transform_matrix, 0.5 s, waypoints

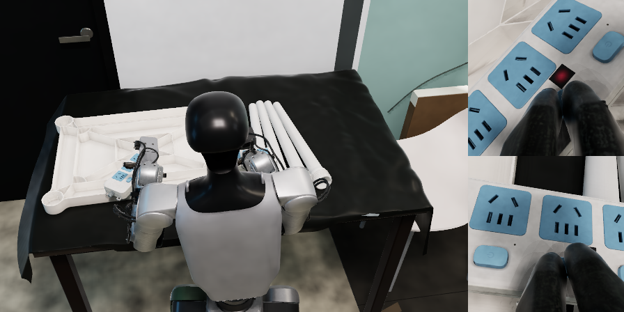R 352 -91 88, 79 1 -61, 22 -94 28, 0. L 348 221 81, 76 29 -58, 16 -95 -27, 0. Camera -676 42 1019, 74 -6 -66, -9 -100 -1
right matrix: 0.569 0.220 0.792 0.352 0.354 -0.935 0.006 -0.091 0.742 0.277 -0.610 0.088; gripper: 0.000
left matrix: 0.633 0.161 0.757 0.348 -0.108 -0.950 0.293 0.221 0.767 -0.267 -0.584 0.081; gripper: 0.000

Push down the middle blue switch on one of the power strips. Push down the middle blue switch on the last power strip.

right matrix: 0.569 0.215 0.794 0.353 0.359 -0.933 -0.004 -0.092 0.740 0.288 -0.608 0.088
left matrix: 0.628 0.169 0.760 0.350 -0.109 -0.947 0.301 0.224 0.771 -0.271 -0.576 0.084
